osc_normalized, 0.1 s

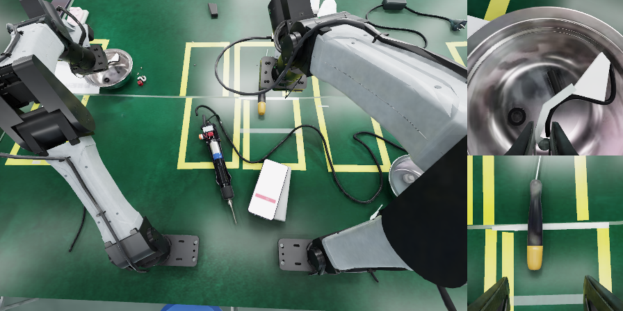R 418 -89 153, 49 2 -87, 0 -100 -3, 56. L 551 469 66, 52 11 -85, 26 -97 3, 13. Camera 53 4 559, 36 3 -93, 3 -100 -2

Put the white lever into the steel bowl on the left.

[0.000, 0.000, 0.000, 0.000, 0.000, 0.000, -0.15, 0.001, 0.000, -0.023, 0.000, 0.000, 0.000, 0.79]
